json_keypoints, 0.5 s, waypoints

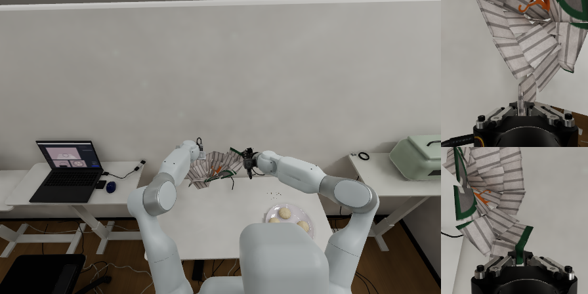R 722 -46 470, 74 29 -61, 61 10 79, 12. L 711 294 423, 48 27 -83, -86 -1 -50, 12. Camera -82 76 1356, 70 0 -72, -2 -100 -2
{"right": {"points": [633.2, -81.6, 542.9, 712.2, -47.9, 457.5, 731.4, -44.8, 482.3]}, "left": {"points": [652.8, 261.4, 523.4, 696.8, 293.4, 415.3, 724.3, 293.8, 431.3]}}

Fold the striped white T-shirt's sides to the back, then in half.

{"right": {"points": [632.5, -84.0, 537.9, 713.8, -48.8, 456.3, 726.0, -46.5, 471.9]}, "left": {"points": [642.5, 257.8, 518.2, 690.6, 289.1, 412.4, 707.9, 290.2, 422.4]}}
